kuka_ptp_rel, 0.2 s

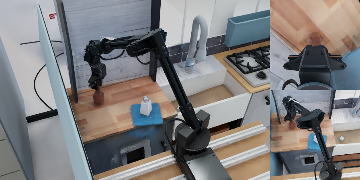R joints 28 34 -6 1 65 156, 357 192 224, 0 1 -100, -77 64 0, 15. Camera -426 306 896, 71 -23 -67, -32 -95 0

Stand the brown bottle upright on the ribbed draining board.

PTP_REL {A1 0.06, A2 -0.35, A3 -1.42, A4 -0.02, A5 2.20, A6 0.07}
GRIP(0.0)
